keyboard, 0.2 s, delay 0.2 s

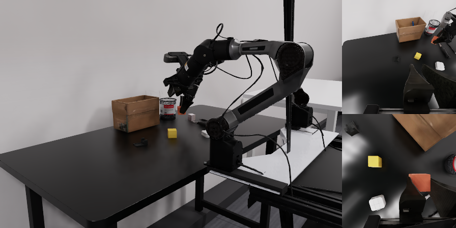R 51 308 1346, -37 93 -4, -11 0 99, 32. L 12 175 1046, -42 66 62, 83 0 56, 24. Camera 392, 0 24 97, 100 -1 0

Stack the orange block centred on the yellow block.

R> s2 x32
